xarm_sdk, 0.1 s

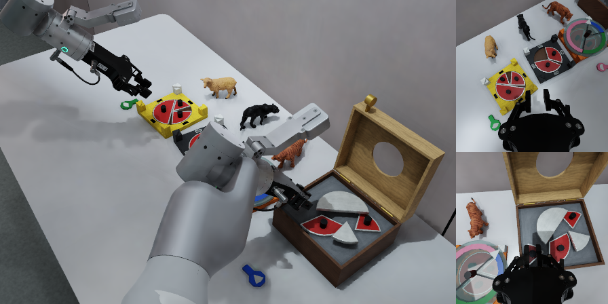R 611 -166 92, 70 -3 -71, -4 -100 1, 12. L 504 202 142, 62 -34 -71, -49 -87 0, 22. Camera 203 -529 717, 41 58 -70, 82 -57 0
right.set_servo_cartesian([610.7, -166.1, 92.0, 179.5, -44.8, -2.0])
right.set_gripper_position(142)
left.set_servo_cartesian([504.4, 202.4, 141.8, -180.0, -45.0, -29.2])
left.set_gripper_position(266)

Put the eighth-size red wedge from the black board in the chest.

right.set_servo_cartesian([611.4, -169.1, 85.4, 180.0, -45.1, -3.2])
right.set_gripper_position(0)
left.set_servo_cartesian([504.4, 202.6, 141.7, -179.9, -45.0, -29.2])
